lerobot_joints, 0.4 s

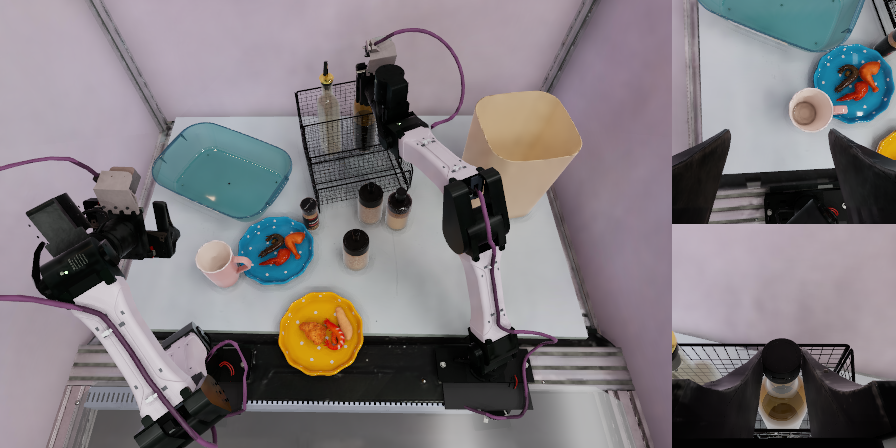R joints 24 127 110 14 11 0, 619 -61 275, 97 24 -4, 24 -97 -1, 31. L joints 38 47 72 -70 33 28, 186 354 290, 81 -7 -58, -8 -100 1, 86. Camera -198 -23 943, 52 4 -86, 1 -100 -4
{"right_j1.pos": 24.4, "right_j2.pos": 126.8, "right_j3.pos": 109.9, "right_j4.pos": 13.6, "right_j5.pos": 10.6, "right_j6.pos": -0.1, "right_grip.pos": 37, "left_j1.pos": 37.9, "left_j2.pos": 47.1, "left_j3.pos": 71.8, "left_j4.pos": -70.2, "left_j5.pos": 32.7, "left_j6.pos": 27.7, "left_grip.pos": 100}

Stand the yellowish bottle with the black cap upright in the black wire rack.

{"right_j1.pos": 24.5, "right_j2.pos": 127.1, "right_j3.pos": 110.6, "right_j4.pos": 12.4, "right_j5.pos": 10.7, "right_j6.pos": -0.3, "right_grip.pos": 70, "left_j1.pos": 37.9, "left_j2.pos": 47.1, "left_j3.pos": 71.8, "left_j4.pos": -70.2, "left_j5.pos": 32.7, "left_j6.pos": 27.7, "left_grip.pos": 100}
